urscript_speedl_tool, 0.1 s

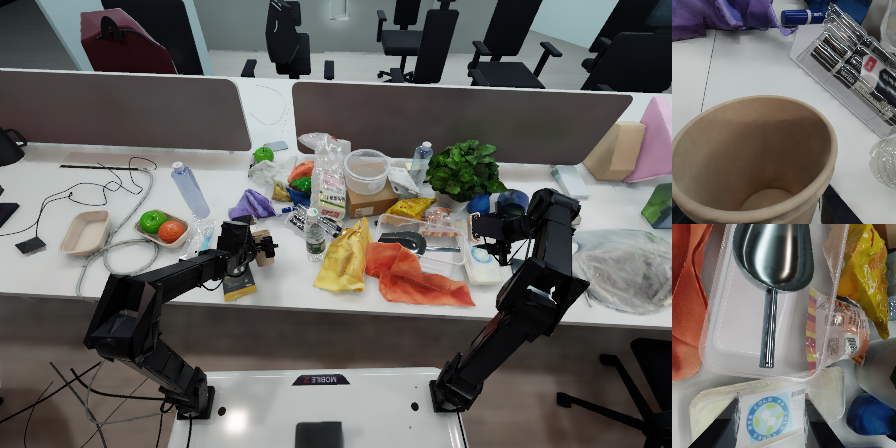R 402 665 493, -37 85 38, 7 -39 92, 39. L -218 762 525, 21 71 68, 96 -28 0, 64. Camera 840, 1 78 63, 100 -2 0

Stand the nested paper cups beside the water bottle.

speedl(in_tool([0.000, 0.000, 0.000, 0.00, 0.00, 0.00]), a=5) # right
rq_move(140) # right
speedl(in_tool([-0.040, 0.066, 0.004, -0.15, 0.53, 0.41]), a=5) # left
rq_move(75) # left
